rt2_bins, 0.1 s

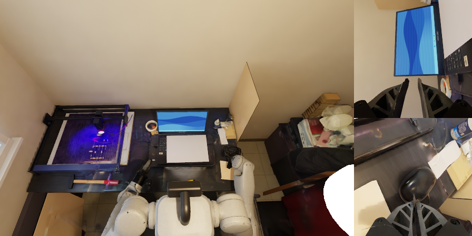R 399 -347 75, 56 0 -83, 70 -52 48, 0. L 336 181 167, 89 -45 0, 1 0 -100, 18. Camera -82 31 1292, 55 -2 -84, -2 -100 0

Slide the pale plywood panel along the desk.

0 123 129 124 115 130 145 255 128 128 128 128 128 128 199
